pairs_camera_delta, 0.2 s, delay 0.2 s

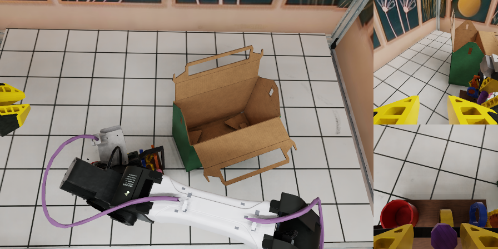R -154 83 717, -23 -26 94, 95 -26 16, 40. L -308 -41 594, 82 -33 48, 52 78 -35, 26. Camera 859, 5 -44 -90

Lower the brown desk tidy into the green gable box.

R: position x=+2 y=-3 z=+1 rotation rx=+0.1 ry=-0.2 rz=+0.2 grip=-35 | L: position x=+0 y=+0 z=+0 grip=-1
